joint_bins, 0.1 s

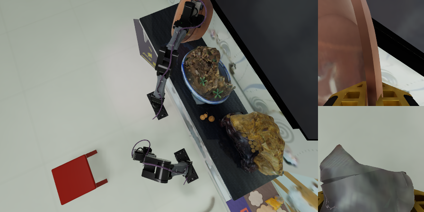R joints 144 124 36 13 0 0, -243 -53 -138, -22 15 -96, 59 80 0, 61. L joints 44 113 99 -12 29 -15, 469 565 264, 90 19 -38, 36 -83 43, 4. Camera -92 4 1055, 9 20 -98, 91 -42 0

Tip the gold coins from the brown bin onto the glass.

128 128 128 128 128 128 160 128 128 128 128 128 128 0
